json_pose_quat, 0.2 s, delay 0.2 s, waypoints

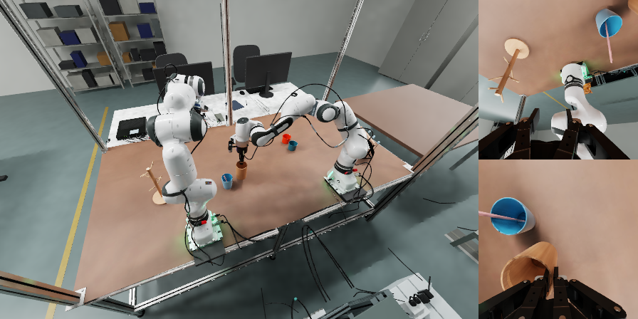R 279 148 156, -1 3 -100, 94 -34 -2, 9. L 327 451 426, -61 34 -71, -49 -87 1, 48. Camera -558 478 1093, 66 -25 -71, -35 -94 0
{"right": {"position": [0.279, 0.148, 0.156], "rotation": [0.014, -0.818, -0.575, -0.007], "gripper": 0.009}, "left": {"position": [0.327, 0.451, 0.426], "rotation": [0.091, -0.894, 0.238, 0.367], "gripper": 0.048}}

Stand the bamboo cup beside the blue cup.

{"right": {"position": [0.279, 0.148, 0.131], "rotation": [0.015, -0.820, -0.572, -0.006], "gripper": 0.000}, "left": {"position": [0.327, 0.451, 0.425], "rotation": [0.092, -0.894, 0.236, 0.369]}}
